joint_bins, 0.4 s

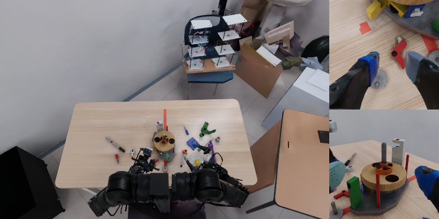R joints -6 46 -39 63 13 25 72, 228 -141 180, 60 78 16, 79 -61 -1, 84. L joints 10 -36 39 109 -25 19 35, 222 82 86, 57 -27 -78, -41 -91 2, 28. Camera -131 -18 1224, 52 1 -86, -2 -100 -2

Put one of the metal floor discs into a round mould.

128 128 128 128 128 128 128 229 155 110 118 126 125 114 98 73
